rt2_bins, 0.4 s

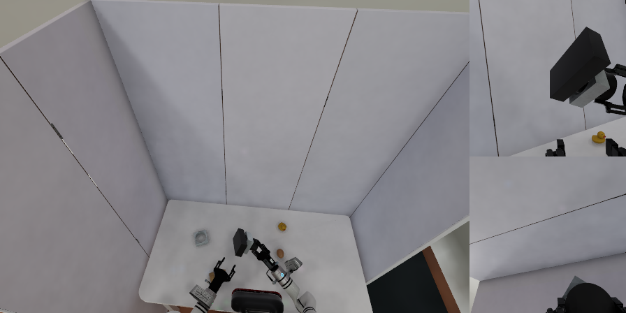R 369 -32 242, 66 67 33, 4 41 -91, 56. L 302 93 185, 86 -51 -3, -51 -86 -10, 53. Camera -70 64 1353, 67 0 -74, 1 -100 1

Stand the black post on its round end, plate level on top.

0 121 126 131 152 135 123 195 128 128 128 128 128 128 40
